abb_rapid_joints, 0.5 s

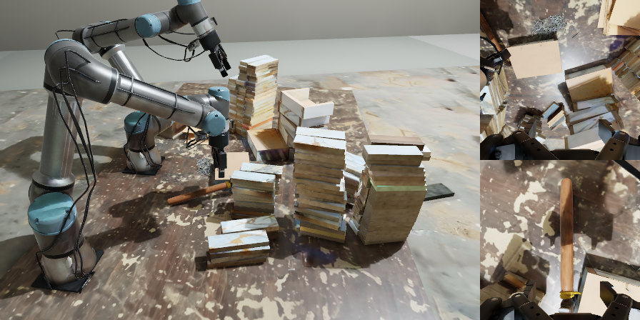R joints 128 -70 99 -114 -97 15, 383 118 104, 0 -15 -99, -40 91 -14, 88. L joints 73 -126 112 -103 -81 -16, 378 374 415, 47 2 -88, -2 100 1, 87. Camera 613 -978 819, -12 85 -51, 99 14 0
T_ROB_R: MoveAbsJ [128.1,-69.8,99.0,-113.6,-97.2,14.8], vmax, fine, tool0;
T_ROB_R: g_MoveTo 87.6;
T_ROB_L: MoveAbsJ [73.2,-125.6,111.8,-102.9,-80.9,-15.8], vmax, fine, tool0;
T_ROB_L: g_MoveTo 87.0;

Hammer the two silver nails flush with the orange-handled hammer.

T_ROB_R: MoveAbsJ [128.0,-69.4,100.9,-116.3,-97.2,14.7], vmax, fine, tool0;
T_ROB_R: g_MoveTo 36.0;
T_ROB_L: MoveAbsJ [78.6,-125.6,112.0,-104.6,-84.5,-11.6], vmax, fine, tool0;
